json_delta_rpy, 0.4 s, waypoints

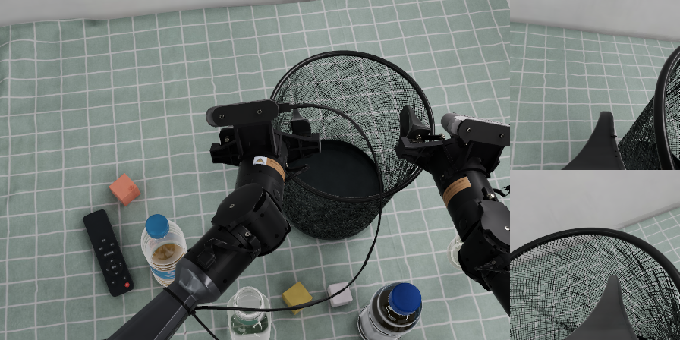R 398 -237 283, 93 1 -36, -12 -94 -32, 67. L 430 -23 271, 82 -20 -53, -11 -97 20, 66. Camera 16 52 1055, 40 -5 -91, -13 -99 0

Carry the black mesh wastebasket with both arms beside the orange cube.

{"right": {"position": {"x": 4.4, "y": -4.7, "z": -13.5}, "rotation": {"roll": -0.1, "pitch": 0.5, "yaw": -0.5}, "grip": 0.44}, "left": {"position": {"x": 5.1, "y": -2.5, "z": -7.6}, "rotation": {"roll": -0.4, "pitch": -0.3, "yaw": -0.7}, "grip": 0.44}}
